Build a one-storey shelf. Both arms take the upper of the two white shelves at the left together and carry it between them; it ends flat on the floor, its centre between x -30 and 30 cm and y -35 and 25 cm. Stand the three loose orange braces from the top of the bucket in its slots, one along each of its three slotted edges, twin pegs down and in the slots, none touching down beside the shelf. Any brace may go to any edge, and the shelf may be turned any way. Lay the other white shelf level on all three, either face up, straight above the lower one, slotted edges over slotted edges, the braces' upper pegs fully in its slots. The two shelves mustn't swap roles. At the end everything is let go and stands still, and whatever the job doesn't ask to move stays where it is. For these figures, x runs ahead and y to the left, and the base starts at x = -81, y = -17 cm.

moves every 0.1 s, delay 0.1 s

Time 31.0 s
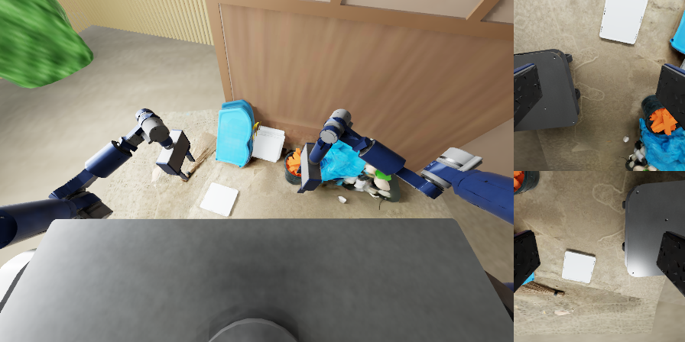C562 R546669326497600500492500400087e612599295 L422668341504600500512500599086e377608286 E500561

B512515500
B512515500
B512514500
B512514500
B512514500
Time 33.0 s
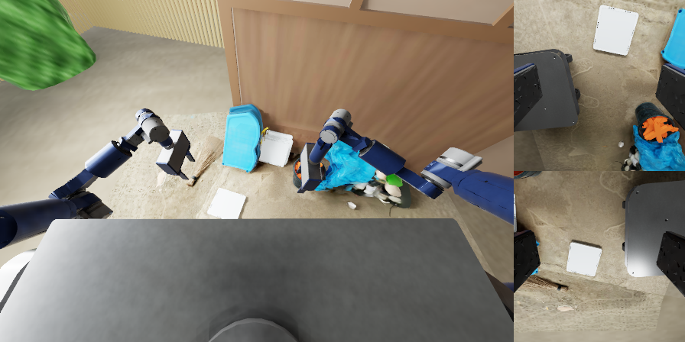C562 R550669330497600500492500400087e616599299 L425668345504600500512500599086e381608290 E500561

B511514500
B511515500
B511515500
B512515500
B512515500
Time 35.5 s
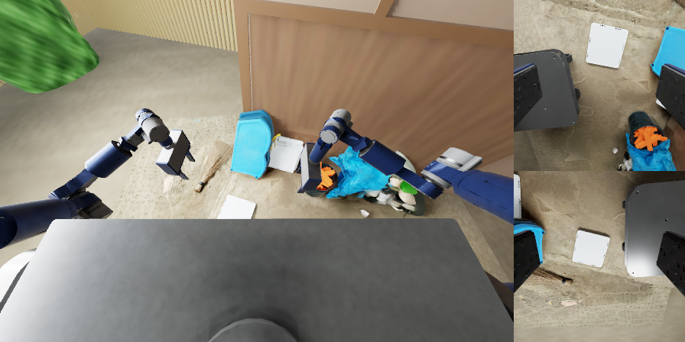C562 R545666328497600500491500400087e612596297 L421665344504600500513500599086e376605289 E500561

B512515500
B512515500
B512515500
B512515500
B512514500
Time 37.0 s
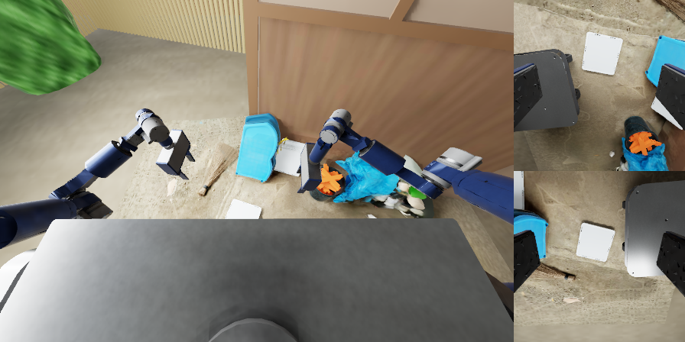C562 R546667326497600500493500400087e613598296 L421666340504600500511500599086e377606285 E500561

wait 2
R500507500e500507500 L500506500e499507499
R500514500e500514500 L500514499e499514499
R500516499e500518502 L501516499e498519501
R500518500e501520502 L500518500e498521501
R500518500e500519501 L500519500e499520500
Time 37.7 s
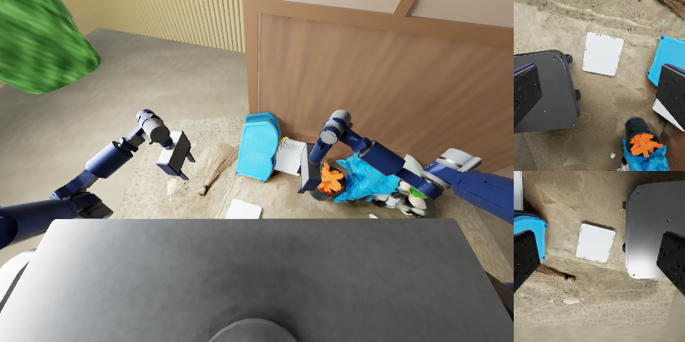C561 R541666327497600500491500400087e607597295 L417666342504600499513500599086e372605288 E500561

R500518500e500518500 L500518500e499518499
R500517500e501518502 L500516500e498519501
R500519500e501520502 L500518500e498521501
R500518500e500519501 L500519500e499520500
R500518500e500518500 L500518500e499519499
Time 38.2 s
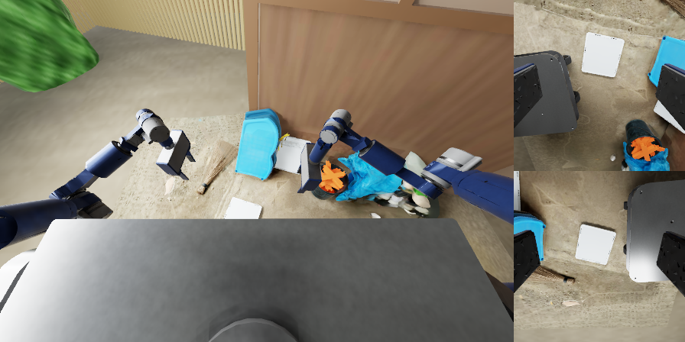C562 R546670324497600500492500400087e612600293 L422669339504600500513500599086e377608285 E500561

R500517500e500518502 L500517500e498520501
R500518500e501520502 L500519500e498521501
R500518500e500519501 L499518500e498519500
R500518500e500518500 L500518500e499518499
R500517499e500518502 L500517500e498520501
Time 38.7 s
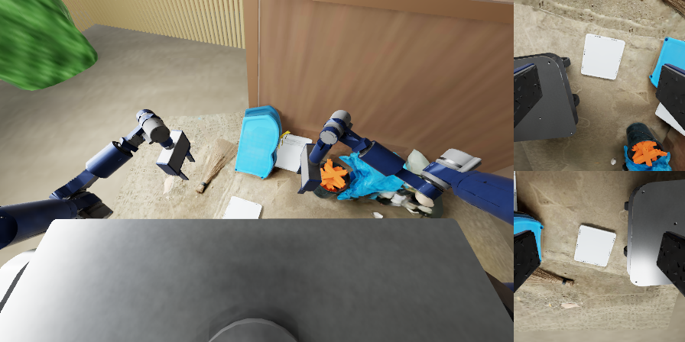C561 R548667326497600500491500400087e613597295 L422666343503600500513500599086e378605288 E500561

R500518500e501520502 L500518500e498521501
R499518500e500519501 L500518500e499520500
R500518500e500518500 L500518500e499518499
R500518500e500518500 L500518500e499518499
R500517499e500518502 L500517500e498520501
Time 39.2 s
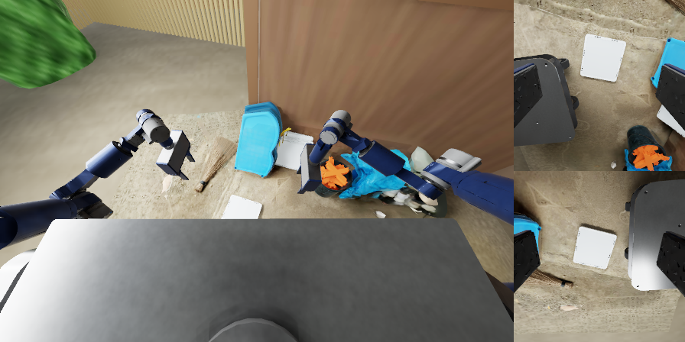C562 R548670326497600500492500400087e614600295 L423669342503600500513500599086e379609287 E500561

R500518500e500520502 L500518500e498521501
R500518500e500519501 L500518500e499519500
R500518500e500518500 L500518500e499518499
R500517500e500518502 L500517500e498520501
R500519500e500519503 L500518500e498521501
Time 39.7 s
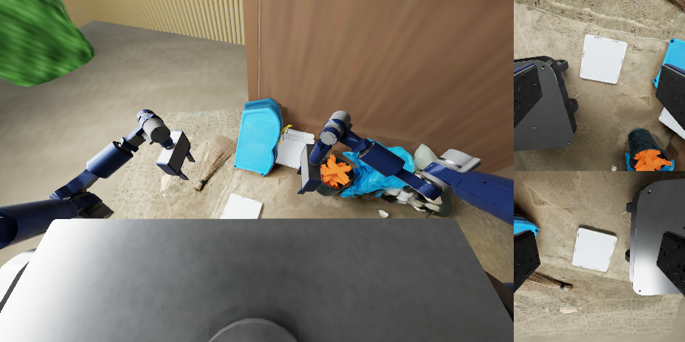C562 R548668323497600500492499400087e614598292 L423667339503600499513500599086e379606285 E500561

R500518500e500519501 L500518500e499519500
R500518500e499518500 L500518500e499518499
R499517499e500518502 L500517500e498520501
R500519500e500520502 L500519500e498521501
R500518500e500519501 L500518500e499520500
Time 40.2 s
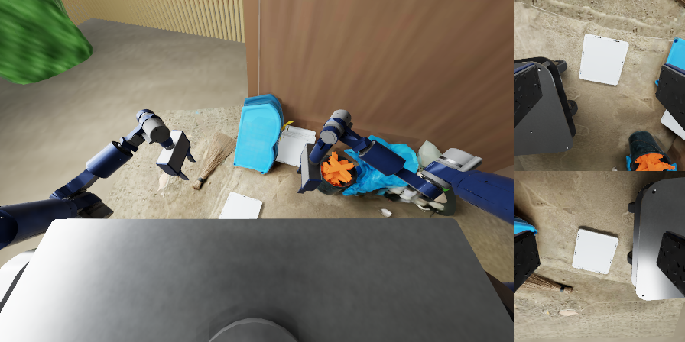C562 R548671327497600500492500400087e614601296 L422670341504600499512500599086e378610286 E500561

R500518500e500518501 L500518500e499519499
R500518500e500518500 L500518500e499518499
R500517500e500518502 L500517499e498519501
R500518500e500520502 L500518500e498521501
R500518500e500519501 L500518500e499519500
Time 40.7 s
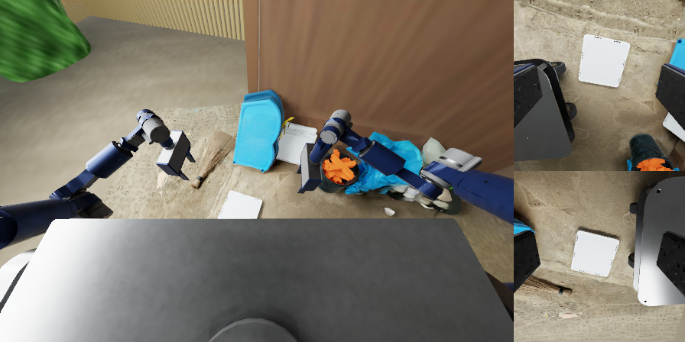C561 R546668334497600500491500400087e612598302 L421668349504600499513500599086e377607294 E500561

R500518500e500518500 L500518500e499518499
R500517500e500518502 L500517500e498520501
R499518500e500520502 L500518500e498521501
R500518500e500519501 L500518500e499519500
R500518500e500518500 L500518500e499518499
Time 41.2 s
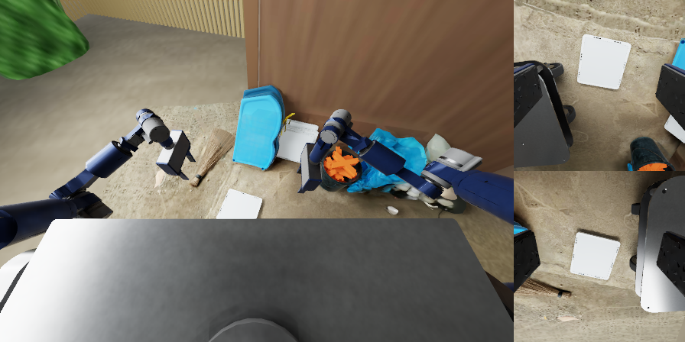C562 R546670322497600500492500400087e612600292 L420669337504600500512500599086e376608282 E500561

R500517499e501518503 L500517500e498520501
R500518500e501520502 L500519500e498521501
R500518500e500519501 L500518500e499519500
R500518500e500518500 L500518500e500518499
R500517500e500518502 L500517500e498520501
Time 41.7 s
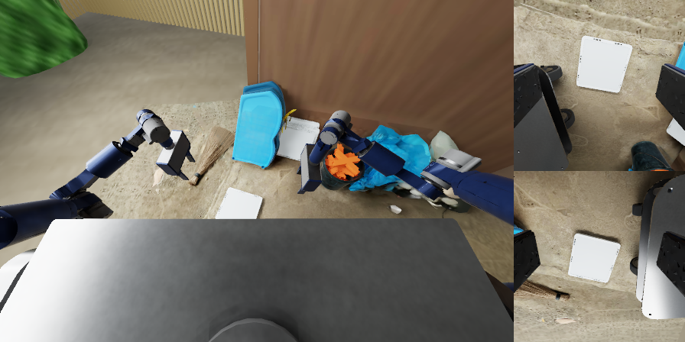C562 R550670326497600500491500400087e615600294 L425669343503600500514500599086e380608289 E500561

R500518500e500520502 L500518500e498521501
R500518500e500519501 L500518500e499519500
R499518500e500518501 L500518500e499518500
R499517500e500518503 L500517500e498520501
R500519500e501520502 L500518500e498521501
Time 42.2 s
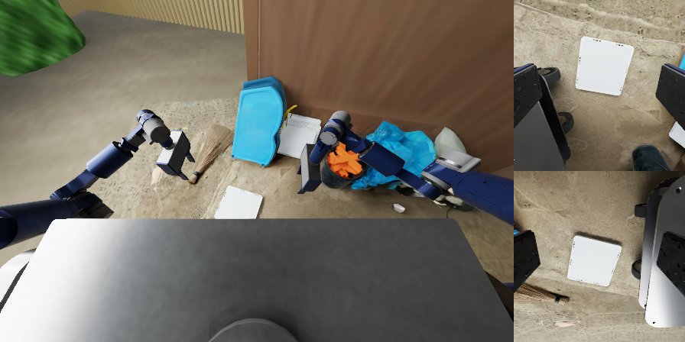C562 R547667327497600500492500400087e613597296 L421667341504600499512500599086e378606286 E500561

R500518500e500519501 L500518500e499520500
R500518500e500518500 L500518500e499519500
R500518500e500518500 L500518500e499518499
R500518499e500518500 L500518500e500518499
R500517499e501518502 L500517500e498519501
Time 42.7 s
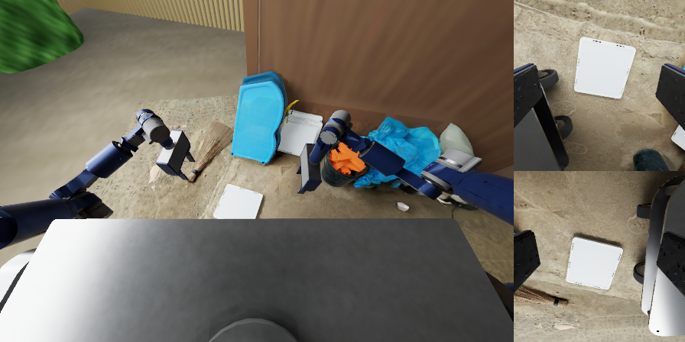C562 R547668327497600500491500400087e613598295 L422667343503600500513500599086e378607289 E500561

R500513500e500514502 L500512500e498515501
R500506500e500507501 L500506500e499507500
R500503500e500503501 L500503500e499504500
R500503500e500504501 L500503500e499505500
R500503500e500504501 L500503500e499505500
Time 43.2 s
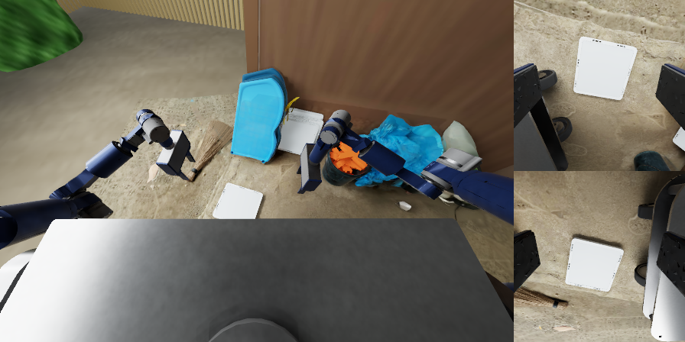C562 R546670325497600500492500400087e612601295 L421669341504600500513500599086e377609286 E500561

R500503500e500504502 L500503500e498505501
R500503500e501505502 L500503500e498506501
R500503500e501505503 L500503500e498506502
R500504500e500504501 L500505500e498505500
R500503500e500503501 L500503500e499504500
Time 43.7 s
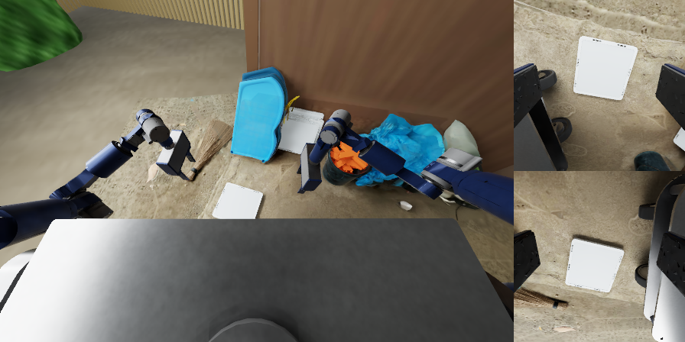C561 R547668327497600500491500400087e613598297 L422667343504600499513500599086e377607288 E500561

R500503500e500504501 L500503500e499504500
R500503500e500504501 L500503500e498505500
R500503500e500504502 L500503500e498505500
R500503500e500505502 L500503500e498506501
R500503500e500505503 L500503500e498506501
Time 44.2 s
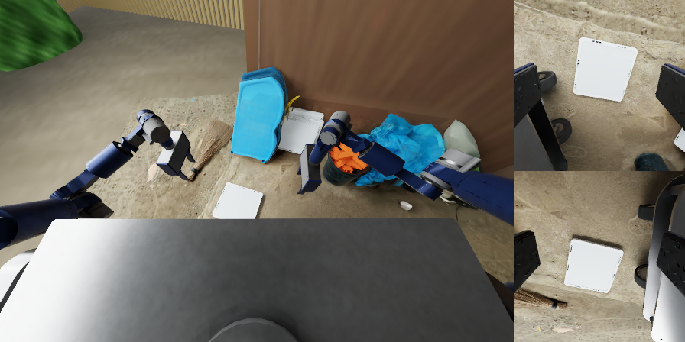C561 R547669327497600500492500400087e613599296 L422668343504600499513500599086e378607288 E500561

R499503500e500503501 L500503500e499504500
Re499501501 Le499502499
Re500501500 Le499502499
Re500501500 Le499501499
Re500501501 Le499501499
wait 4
R500507500e500507500 L500508500e499508499
R500514500e500514500 L500515500e499515499
R500517500e501519502 L500517499e498520501
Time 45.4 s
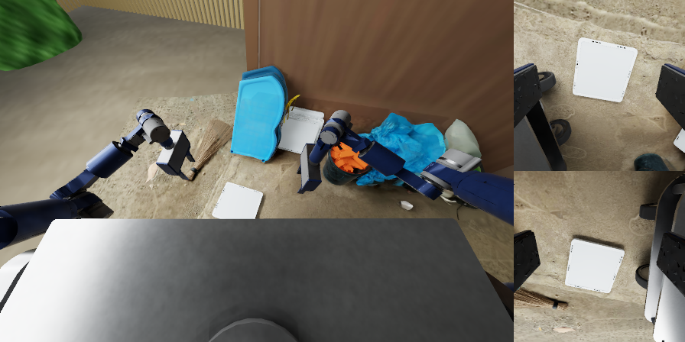C561 R547669328497600500491500400087e613600296 L421669343503600500513500599086e378608288 E500561

R500519500e501520502 L500518500e498521501
R500518500e500519501 L500519500e499520500
R500518500e500518500 L500518500e499518499
R501518500e500518500 L500518500e499518499
R501517500e501518502 L500517500e498520501
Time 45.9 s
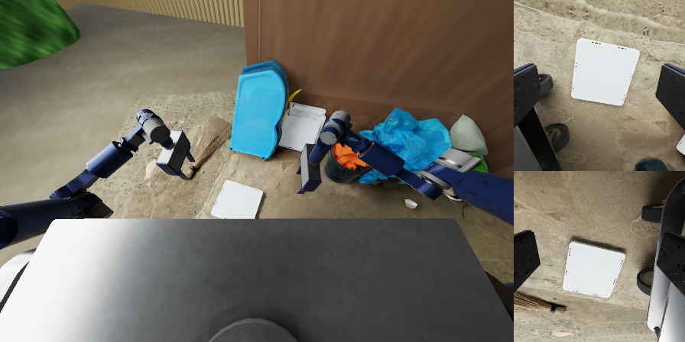C562 R549671326497600500491500400087e614601294 L423669343503600500514500599086e379609289 E500561

R500518500e500520502 L500518500e498521501
R500518500e500519501 L500518500e499519500
R500518500e500517501 L500518500e499518499
R500517500e500518503 L500517500e498520501
R500518500e500520502 L500518500e498521501
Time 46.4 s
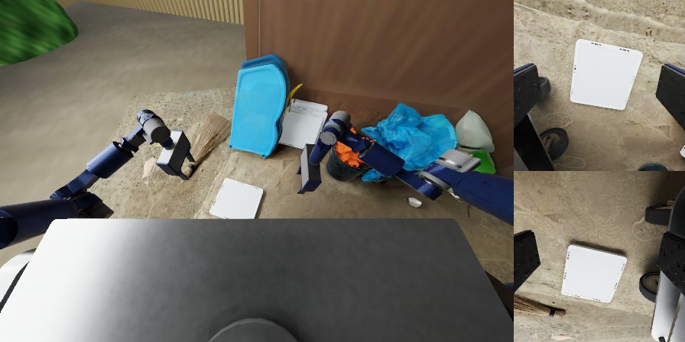C562 R548670325497600500491500400087e614600294 L423669341504600499513500599086e379608286 E500561

R500518500e500519501 L500518500e499519500
R500518500e500518500 L500518500e499518499
R500517500e501519502 L500517500e498520501
R500519500e501520502 L500518500e498521501
R500518500e500519501 L500518500e499520500
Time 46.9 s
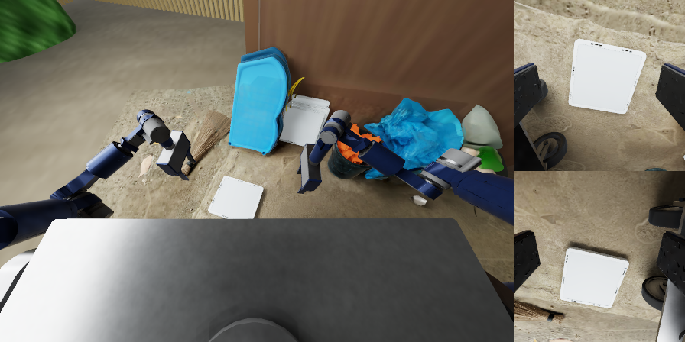C562 R549668326497600500491500400087e615598295 L424667342504600499513500599086e380606287 E500561

R500518500e500518500 L500518500e499519499
R500518500e500517500 L500518500e499518499
R500517500e501518502 L500517500e498519501
R500518500e501520502 L500518500e498521501
R500518500e500519501 L500518500e499519500
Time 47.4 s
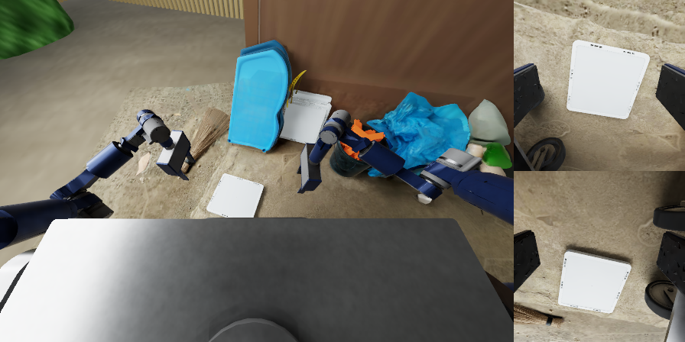C562 R547667326497600500492500400087e613597296 L422666340504600499512500599086e378605285 E500561

R500518500e500518500 L500518500e499518499
R500517499e501519502 L500517500e498520501
R500518500e501520502 L500518500e498521501
R500518500e500519501 L500518500e499519500
R500518500e500518500 L500518500e499518499
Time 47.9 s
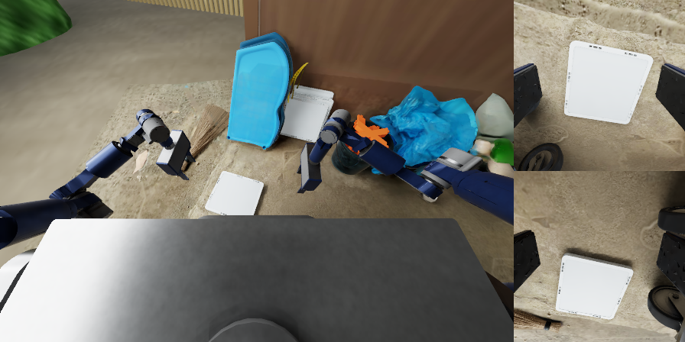C562 R548669328497600500493500400087e614600298 L423669341504600500511500599086e379608286 E500561

R500517500e501518502 L500517500e498520501
R500519500e501520502 L500518500e498521501
R500518500e500519501 L500518500e499519500
R500518500e500518500 L500518500e499518499
R501518499e501518502 L500517500e498520501
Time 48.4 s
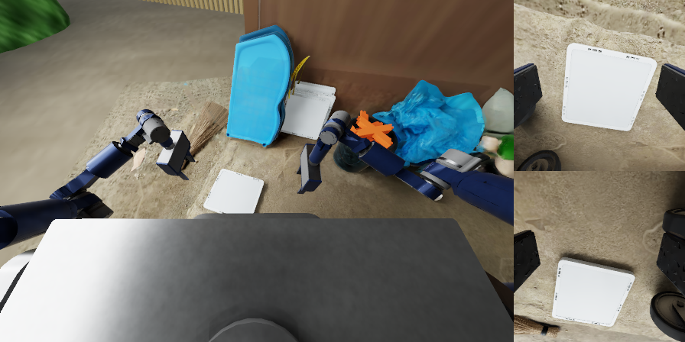C562 R548671325497600500492500400087e614601294 L423670341503600500513500599086e379609287 E500561

R500518500e501520502 L500518500e498521501
R500518500e500519501 L500518500e499519500
R500518500e500518500 L500518500e499518499
R500517500e501518502 L500517500e498520501
R500519500e501520502 L500518500e498521501
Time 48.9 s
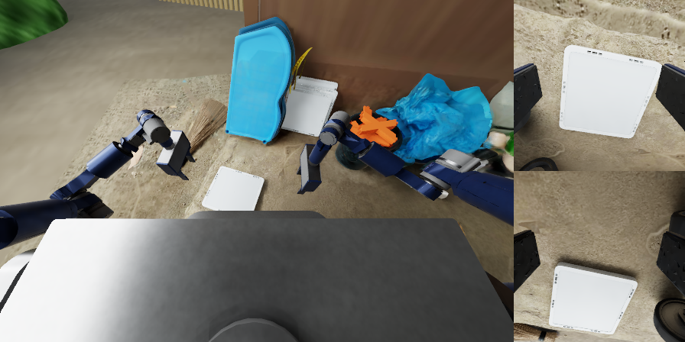C561 R547670328497600500492500400087e613600297 L422669342504600499512500599086e378608287 E500561

R500512500e500513501 L500512500e499514500
R500506500e500506500 L500506500e499506499
R500503500e500503500 L500503500e499504499
R500503500e500503501 L500503500e499504500
R500503500e500504501 L500503500e499504500
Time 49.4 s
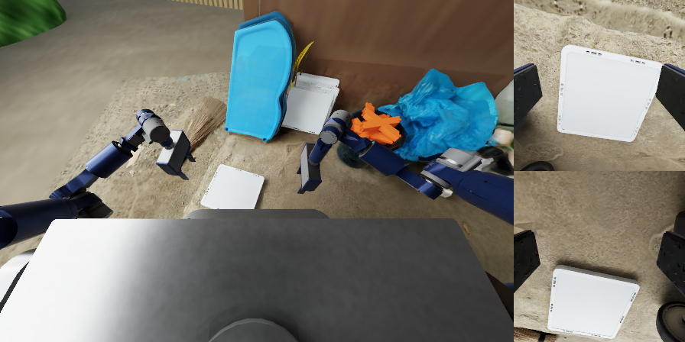C562 R547673328497600500492499400087e613603298 L422672343504600500512500599086e378612289 E500561

R500503500e501504501 L500503500e498505500
R500503500e501504502 L500503500e498506501
R500503500e501505503 L500503500e498506501
R500504500e500505501 L500505500e499505500
R500503500e500503500 L500503500e499504499
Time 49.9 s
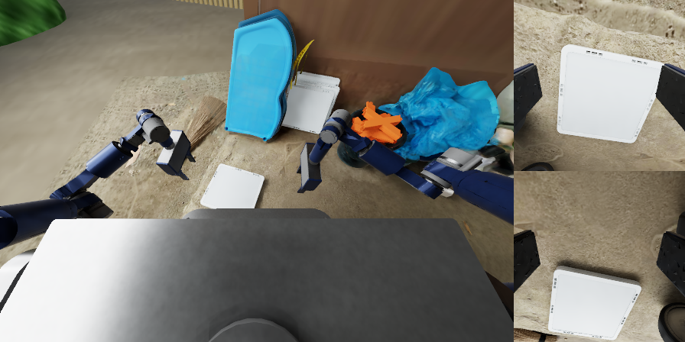C562 R546666323497600500491500400087e612596292 L422665339504600499514500599086e377605285 E500561

R501503500e500503501 L500503500e499504500
R500503500e500504501 L500503500e498504500
R500503500e500504502 L500503500e498505500
R500503500e501504502 L500503500e498506501
R500503500e501505503 L500503500e498506501
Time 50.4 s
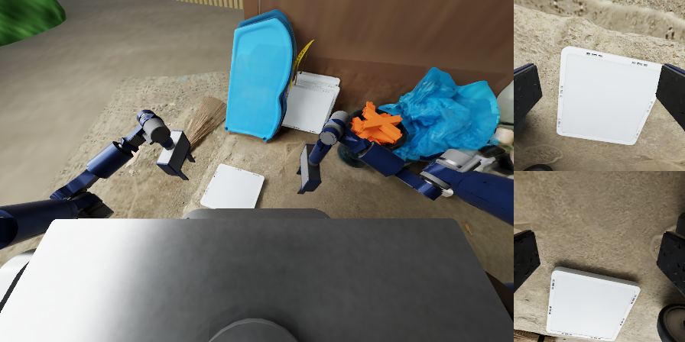C562 R547667323497600500491500400087e612597291 L422666339504600499513500599086e377605285 E500561

R500504500e500505501 L499504500e499505500
R500502500e500503500 L500502500e499503499
Re500502501 L500502500e499503500
Re500502501 Le499502500
Re500502501 Le499502500
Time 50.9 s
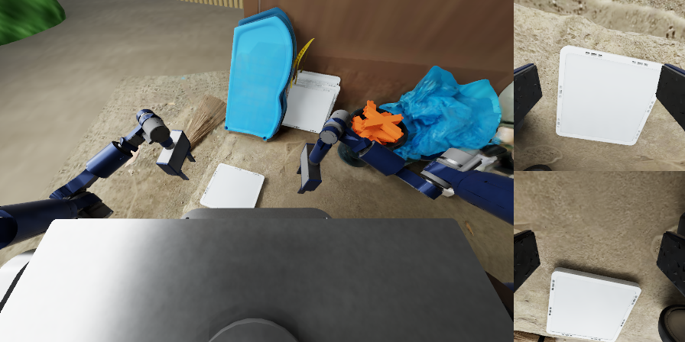C562 R547666323497600500491499400087e612596292 L422665339504600500513500599086e377605285 E500561

Re501501501 Le499502500
Re501501501 Le499502500
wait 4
L498509501
L496518501
L495534501
L495546502
L496550501
L497550500
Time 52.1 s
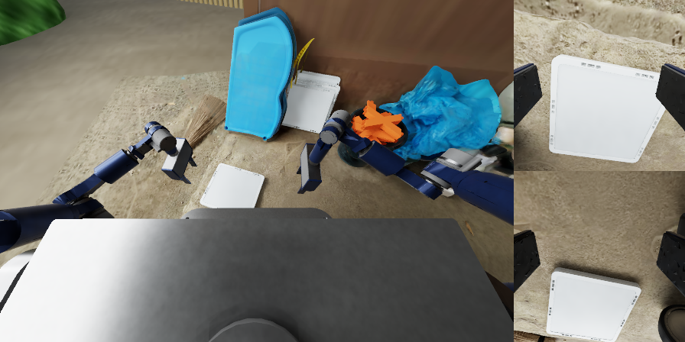C562 R547666323497600500491499400087e612596291 L419681341503600500513500599086e378608282 E500561

L498550500
L499550500
L500544499
L500538499
L501526500
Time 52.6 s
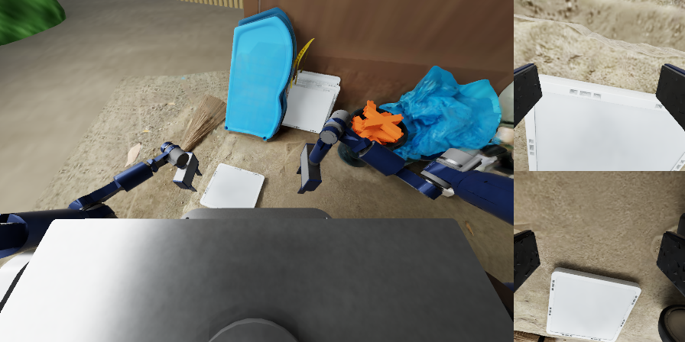C562 R547666323497600500491499400087e612596291 L418707341503600499513500599086e384613279 E500561

L501515500
L501507500
L500502500
hold
hold
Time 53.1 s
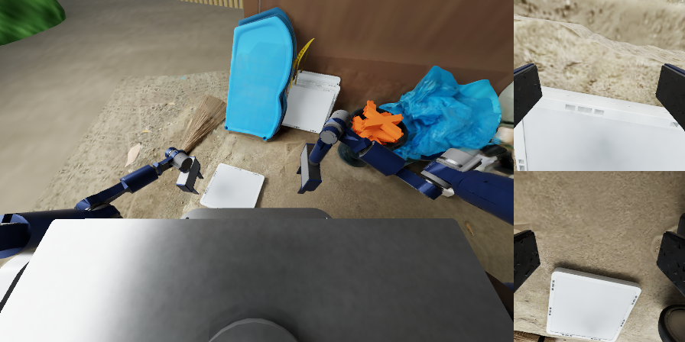C562 R547666323497600500491499400087e612596291 L418713340503600499513501599086e387614279 E500561

L501508500501501500500
L502514501
L502517501
L502518502
L502515502
L502512501
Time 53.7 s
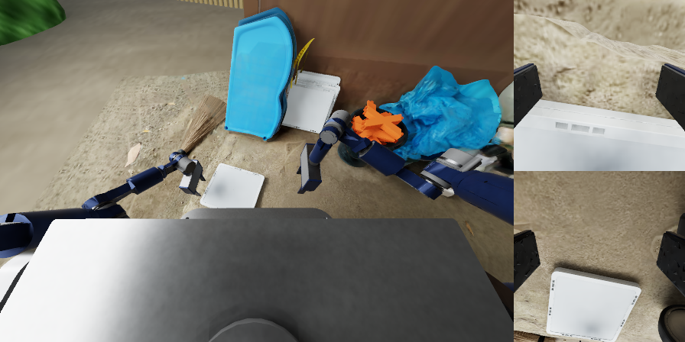C562 R547666323497600500491499400087e612596291 L419720340503600500514500599086e390614280 E500561

L501506501
hold
L504500499
L508501497
L511501491
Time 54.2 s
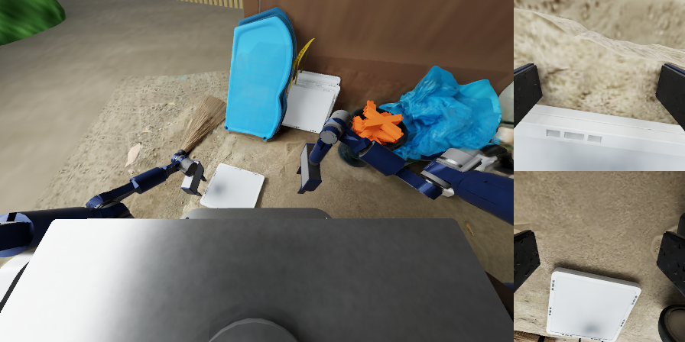C562 R547666323497600500491499400087e612596291 L420723341503600500514499599086e393614281 E500561

L514501486
L515501483
L513501482
L513501482
L514501483
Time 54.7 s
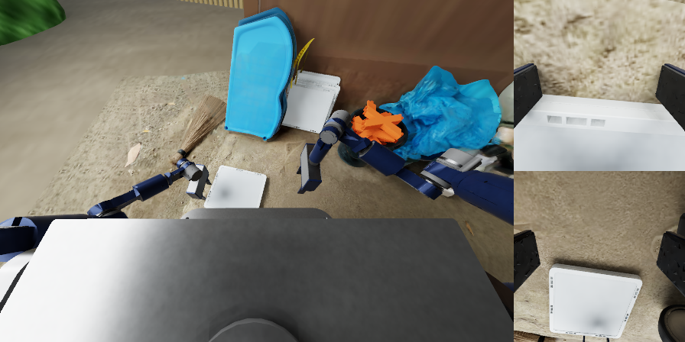C562 R547666323497600500491499400087e612596291 L428722334504600501514498599086e393618276 E500561

L514502486
L512502489
L509501494
L507501497
L498496500
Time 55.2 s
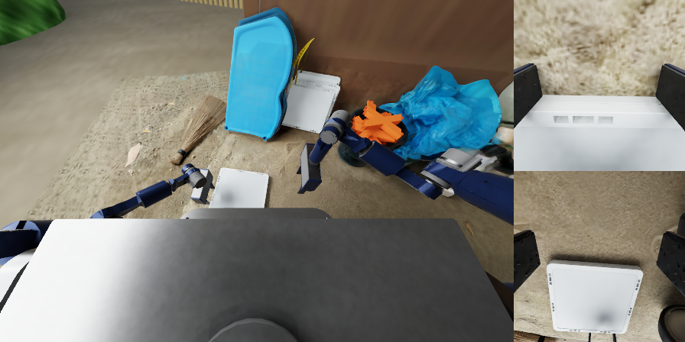C562 R547666323497600500491499400087e612596291 L434723328504600501515499599086e393620272 E500561

L489492501
L491485501
L498479500
L500463501
L500448501
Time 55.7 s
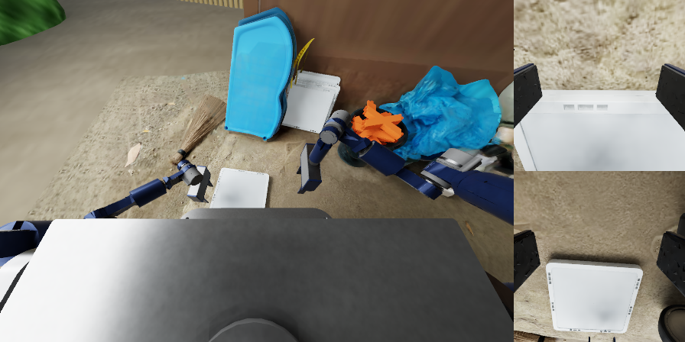C562 R547666323497600500491499400087e612596291 L432713329504600501515499599086e389619272 E500561

L499443502
L500443503
L501444504
L501443504
L500449504
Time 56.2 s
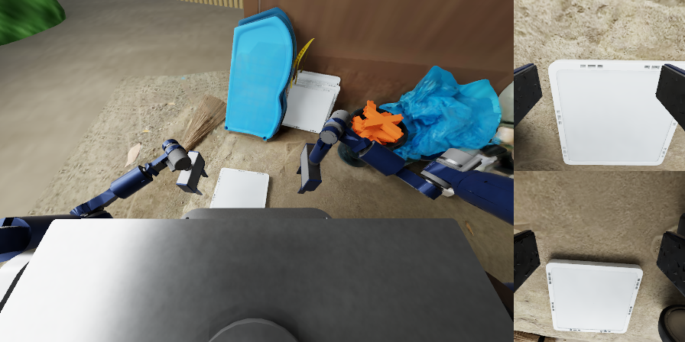C562 R547666323497600500491499400087e612596291 L433686329504600500515499599086e383615275 E500561

L501456503
L501470502
L500482502
L500492501
hold
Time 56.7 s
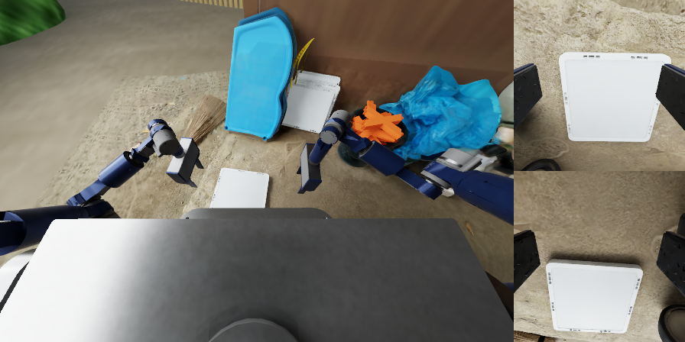C562 R547666323497600500491499400087e612596291 L433665330504600500515499599086e383610282 E500561

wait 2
B499505502
B498510504
B497515505
B496517507
B495518507
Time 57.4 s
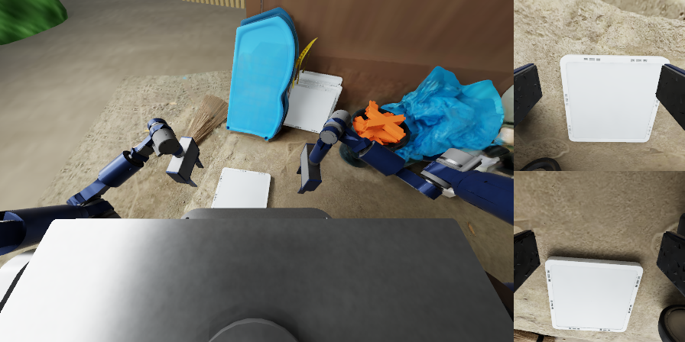C562 R546666323497600500491499400087e612596292 L432665330504600500514499599086e383610282 E500561

B495518508
B495518507
B495518507
B495518508
B496513505
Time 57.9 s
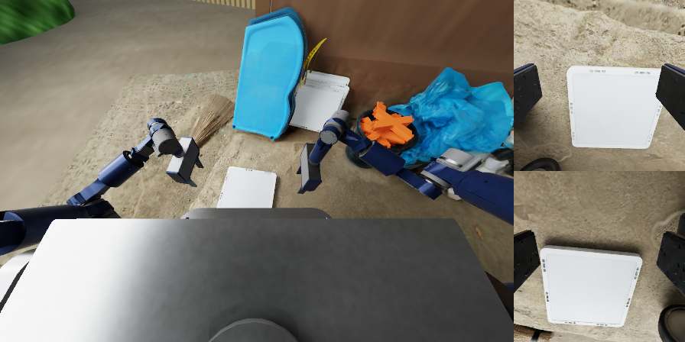C562 R541671327497600500491499400087e607601296 L427670334504600500514499599086e378615286 E500561

B497508503
hold
hold
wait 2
R493507499500501500500 L507507503
R485513498500502500500 L514513505
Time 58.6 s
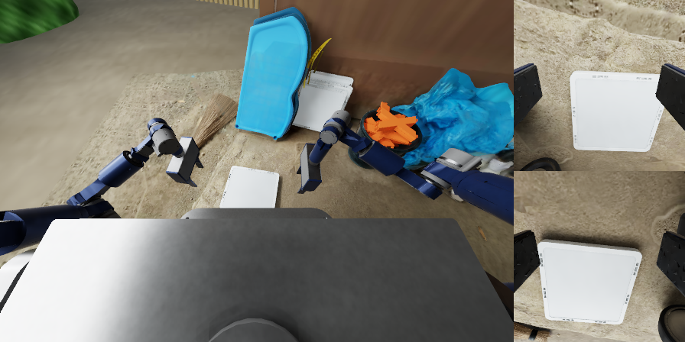C561 R548669327497600500492500400087e614600295 L435668333504600500513499599086e387613284 E500561

R476528496500504500500 L522528507500502500500
R471541496500507500500 L527542509500503500500
R475548495500506500500e469527482 L522548507500503499500
R480550496500505500500e471526479 L517550505500503499500
R486552496 L513552503
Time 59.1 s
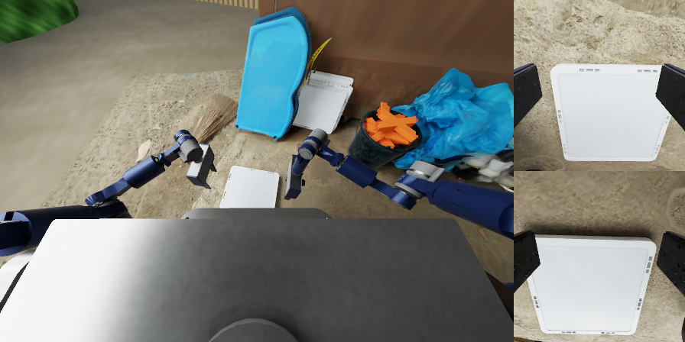C561 R536688325497600501482500402087e602608291 L446687338504600500517499599086e396615285 E500561

R489553497 L510553503
R494547499 L506548501
R496541498 L504542500
R498529499 L503529500
R498517499 L502517500
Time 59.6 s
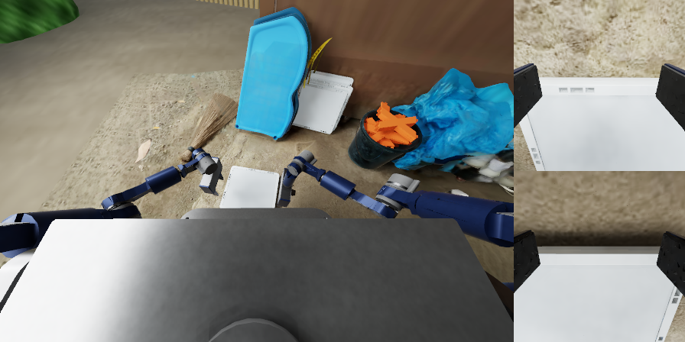C561 R533713324497600500481500402087e592614285 L449712338504600500518500598086e404618283 E500561

R499508500 L501508500
hold
hold
hold
R500505500 L501506501
R500511500500499500500 L501511502499501501500
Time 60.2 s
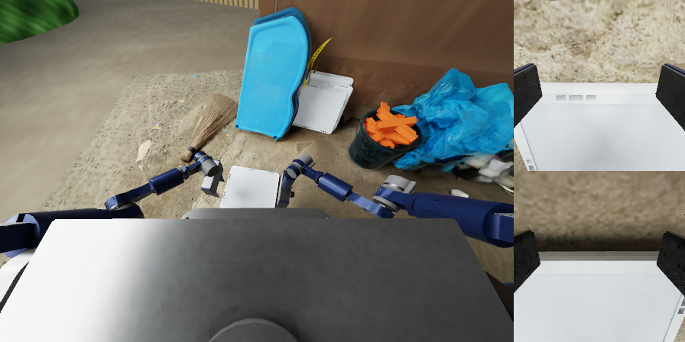C561 R532716324497600500481500402087e589615284 L450716338504600500518500598086e406618283 E500561

R500513500 L501512502
R500513500 L501512502
R499510500 L500511500
R499508499 L501508500
R499504500 L502504500
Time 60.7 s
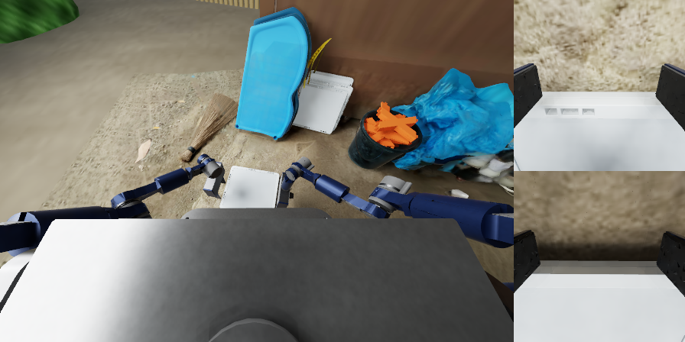C561 R532722324497600501482500402087e587615284 L450722338503600498519501598086e410617285 E500561

R498501501 L502501500
R495501501499499500500 L505500499
R493501501 L507500499
R490500502 L510501498
R488500503 L511501498
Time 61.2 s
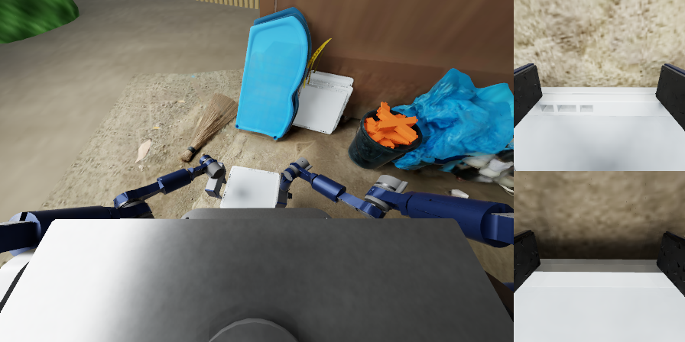C561 R531723324498600499482499402087e583614285 L452722338503600499518501598086e412617285 E500561

R492500502 L508500499
R495499501 L505500500
R496492501 L505493500
R497485501 L506486500
R508477504501497502500 L516478497500499499500
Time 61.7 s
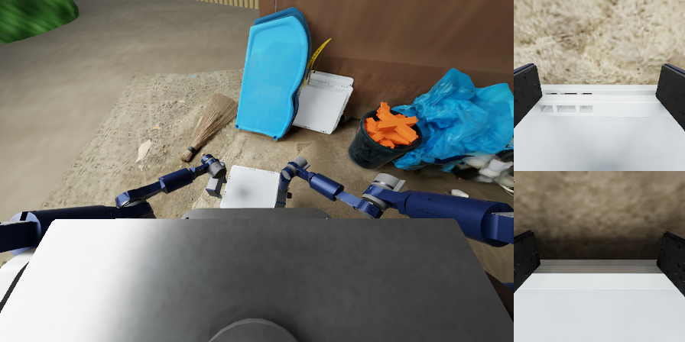C561 R531723324500600499481499402087e581613285 L452721338501600499519501598086e413616285 E500561

R519471506501495502500 L526471494500497499500e507506493
R525478508500493501500 L531478492500495499500e515506491
R527487509500492501500 L533488490500493498500
R518494507500494501500 L526495493500495498500
R509498504500496501500 L518498496
